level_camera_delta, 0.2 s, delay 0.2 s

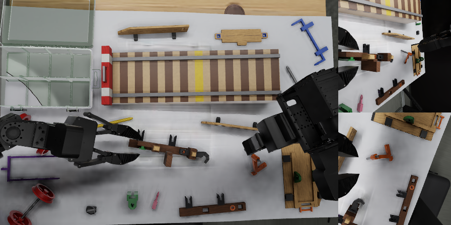R 240 602 -27, -5 96 -26, -94 -14 -32, 27. L -15 629 -29, 86 50 -14, -17 1 -99, 28. Camera 699, 9 99 7, 100 -9 0

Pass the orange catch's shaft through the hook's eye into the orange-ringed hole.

R515511486502492500499 L500500500500500500501
